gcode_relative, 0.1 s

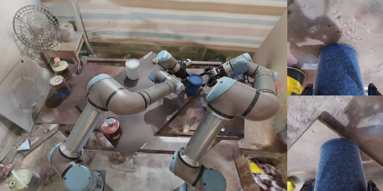R 649 -375 154, 1 71 -71, -100 1 0, 87. L 647 -298 151, 0 -70 -71, 100 0 0, 87. Camera -122 34 1061, 57 -1 -82, 2 -100 3

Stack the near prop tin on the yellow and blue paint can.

T1 G91 G1 X0.0 Y0.5 Z-0.7 A0.0 B0.0 C0.0 S87.4
T2 G91 G1 X0.2 Y0.0 Z-0.9 A0.0 B0.0 C0.0 S87.4
